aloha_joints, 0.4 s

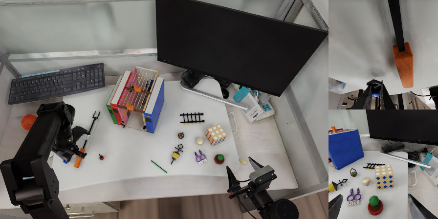R joints 2 2 1 -3 -17 4, 235 -240 110, 94 34 -10, 33 -94 -11, 87. L joints 8 115 90 -81 -14 34, 306 383 25, -35 19 -92, -48 -88 0, 15. Camera 38 24 851, 49 -2 -87, -4 -100 0
[0.140, 2.003, 1.577, -1.417, -0.239, 0.592, 0.17, 0.034, 0.032, 0.019, -0.051, -0.297, 0.071, 1.00]

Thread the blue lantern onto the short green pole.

[0.303, 1.756, 1.388, -1.178, 0.055, 0.935, 0.00, 0.034, 0.032, 0.019, -0.051, -0.297, 0.071, 1.00]
